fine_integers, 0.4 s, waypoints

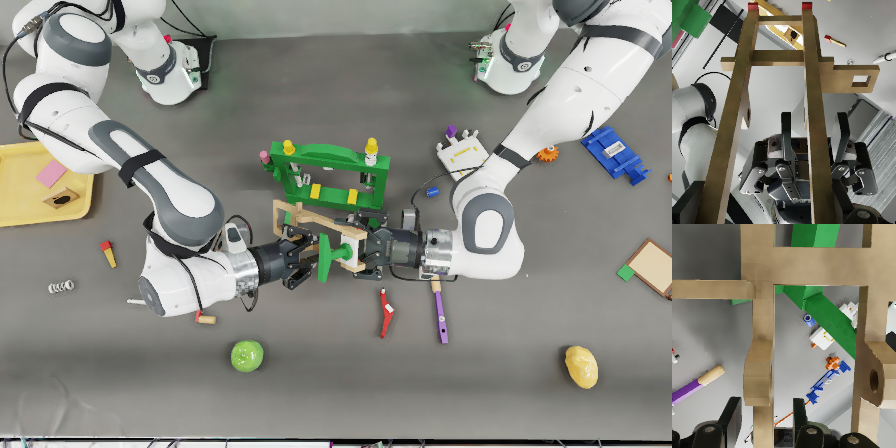R 602 -27 235, -37 72 -58, -81 5 58, 34. L 601 6 281, -14 -99 -5, 79 -8 -61, 77. Camera 827 39 1061, -32 -4 -95, 0 100 -4
60211,-2738,23484,-15602,21777,13646,3402,60095,578,28105,9900,16997,-17258,7708

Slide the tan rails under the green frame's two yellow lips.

60337,-2792,23497,-15543,21788,13621,49,60085,593,28127,9868,17012,-17242,3725
